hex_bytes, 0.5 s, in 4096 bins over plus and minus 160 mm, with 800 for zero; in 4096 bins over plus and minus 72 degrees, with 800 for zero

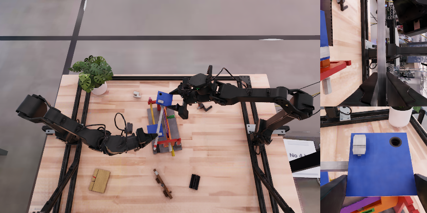R 37 819 424, -85 51 13, 16 2 99, 64. L -31 826 260, 91 23 35, 26 -97 -4, 8. Camera 1029, -1 90 43, 100 1 0

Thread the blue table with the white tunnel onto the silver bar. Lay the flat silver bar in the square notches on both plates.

7FE7A27F8800800800B67800800800800800800FFF
